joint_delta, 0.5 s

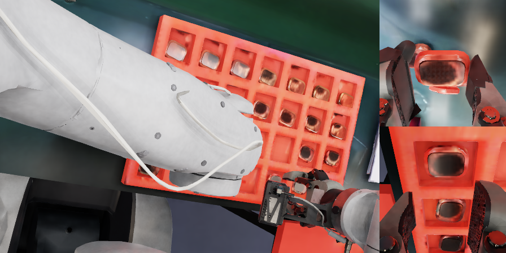R joints -76 -14 44 -136 -51 -30 74, 186 -263 70, 0 0 -100, 100 1 0, 39. L joints 1 -71 27 -110 19 11 -71, 254 78 70, 4 13 -99, -100 -6 -5, 35. Camera 254 252 709, 1 -41 -91, 22 -89 40

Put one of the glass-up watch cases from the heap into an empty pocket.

R541538506458565510522499 L537435463572499454566488
